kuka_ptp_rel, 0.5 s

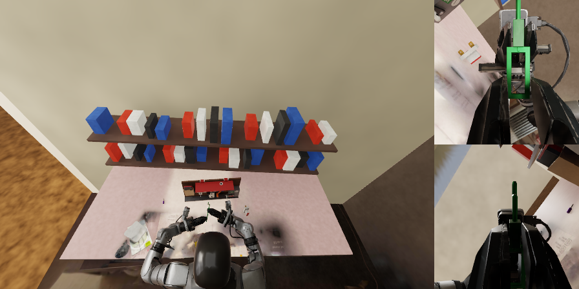R joints -31 -16 10 0 83 47 29, 286 45 149, 26 93 26, 57 7 -82, 11. L joints -12 52 -4 -11 -94 44 -39, 250 63 123, 33 -93 15, -58 -7 81, 19. Camera -69 12 1021, 70 1 -72, 4 -100 3

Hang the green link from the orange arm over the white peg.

R: PTP_REL {A1 -0.16, A2 0.02, A3 -0.06, A4 0.30, A5 0.04, A6 0.35, A7 0.36}
R: GRIP(0.0)
L: PTP_REL {A1 0.01, A2 0.02, A3 0.00, A4 -0.06, A5 -0.06, A6 0.07, A7 0.00}
L: GRIP(36.6)
